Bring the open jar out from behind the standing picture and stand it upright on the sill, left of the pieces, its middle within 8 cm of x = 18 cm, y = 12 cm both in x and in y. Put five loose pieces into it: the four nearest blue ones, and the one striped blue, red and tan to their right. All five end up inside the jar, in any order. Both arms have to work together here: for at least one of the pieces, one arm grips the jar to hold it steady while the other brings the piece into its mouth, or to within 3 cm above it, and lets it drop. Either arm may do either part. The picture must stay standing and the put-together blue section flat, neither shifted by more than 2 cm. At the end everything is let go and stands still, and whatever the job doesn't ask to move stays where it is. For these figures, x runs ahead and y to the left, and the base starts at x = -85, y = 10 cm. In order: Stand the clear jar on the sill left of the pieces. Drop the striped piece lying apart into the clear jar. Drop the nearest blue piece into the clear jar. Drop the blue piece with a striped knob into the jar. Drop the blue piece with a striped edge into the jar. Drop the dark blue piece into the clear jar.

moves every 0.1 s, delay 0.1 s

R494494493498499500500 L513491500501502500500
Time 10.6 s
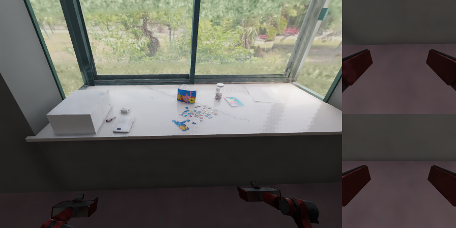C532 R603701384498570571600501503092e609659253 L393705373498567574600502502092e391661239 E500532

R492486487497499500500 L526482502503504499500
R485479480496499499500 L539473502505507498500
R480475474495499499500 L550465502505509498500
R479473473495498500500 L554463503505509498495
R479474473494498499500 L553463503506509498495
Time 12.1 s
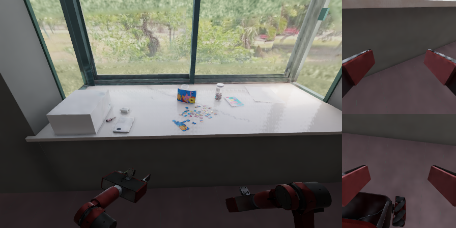C532 R568663342495590543599500513092e589657263 L469653373539544581591498458083e415660251 E500532

R477473474494498499500 L553462502506509498494
R477473474495498499500 L553462502506509498494
R479476476495498500500 L549465502505508498500
R481477478495498500500 L545467502505507498500
R486484485497499500500 L532475501504505499500
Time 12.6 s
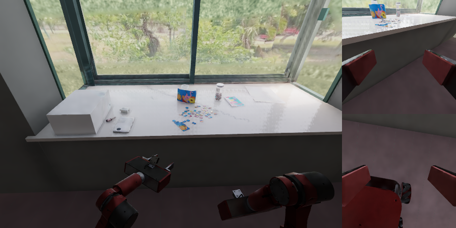C532 R554649325494595531598500518092e577651275 L498632374553534578583500444078e426656262 E500532

R491489491498499500500 L522483501503504499500
R496494496 L512491501
Re496499499 L503497500
R502500502
R502500501
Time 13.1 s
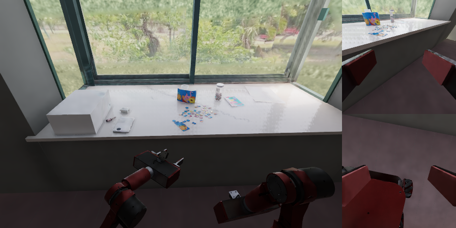C532 R551645323494595529598500519092e572647279 L504628374556532577581501441078e429653266 E500532

R502500502
R501500502
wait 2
R501493501e500493500 L500493500e501492501
R500486500e500486499 L500486500e501486501
R500482500e500483500 L500482500e500482501
R500482500e501482500 L500482500e500482501
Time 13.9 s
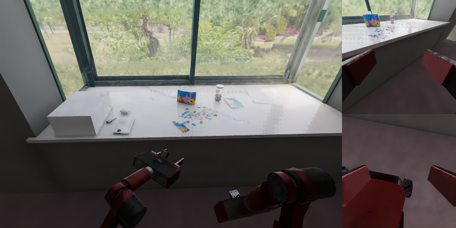C531 R555643326494595530598501520092e575646282 L507626377556531577581501441078e433652268 E500532

R500483500e501483499 L500482500e501482501
R500483500e500483499 L500482500e501482501
R500482500e500482500 L500483500e500482501
R500482500e500482500 L500483500e500482501
R500482500e500482500 L500482500e501482501
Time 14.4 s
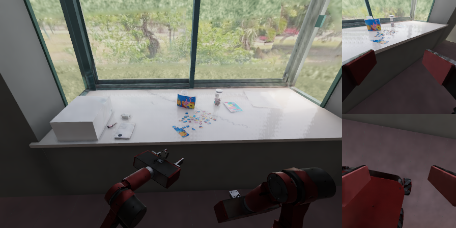C531 R552642327494595530598501519092e573644282 L505624378556531577581501441078e431650269 E500532

R500482500e500482500 L500482500e501481501
R500482500e500482500 L500482500e501482501
R500482500e500482500 L500482500e501482501
R500482500e500482499 L500482500e500482501
R500482501e500482499 L500483500e500482501
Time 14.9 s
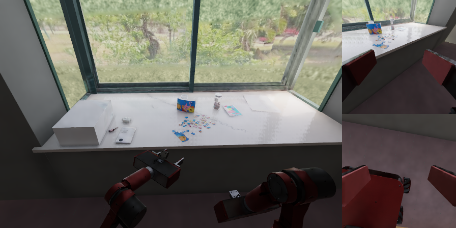C532 R553645318494595530598501519092e573648273 L506628369556531577580501441078e431654261 E500532

R500483501e501483500 L501483500e501482501
R500483500e501483500 L500482500e501482501
R500482500e500482500 L500482500e501482501
R500482500e500482500 L500483500e500482501
R500482500e500482499 L500482500e500482501
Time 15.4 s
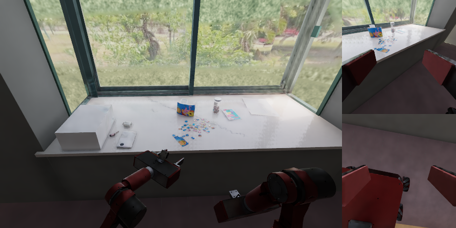C531 R551646326493595530598501520092e572648281 L503629376555531577581501442078e430655267 E500532

R500482500e500482499 L500482500e501481501
R500482500e500482500 L500482500e501482501
R500482500e500483500 L500482500e501482501
R500484500e500484500 L500484500e501483501
R500491500e501491499 L500491500e500490501
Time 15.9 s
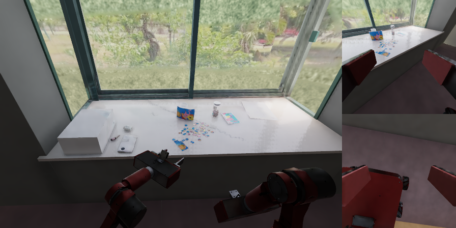C531 R550645326494595530598501519092e571648282 L502628377556531577581501441078e428654268 E500532

R500497500e500497500 L500497500e500496501
Re500499499 Le501498501
Re500499499 Le501498501
Re501499500 Le500498501
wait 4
B505499499
B510499500
B514499500
B518498500
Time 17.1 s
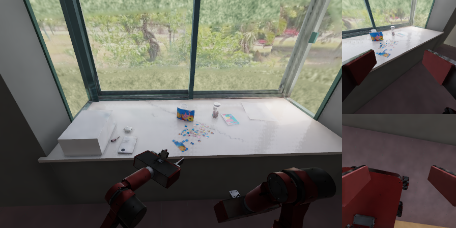C532 R550642324494595530598501519092e570644279 L503624375556531577580501441078e428650267 E500532

B518498500
B519498501
B519498501
B519498501
B519497501
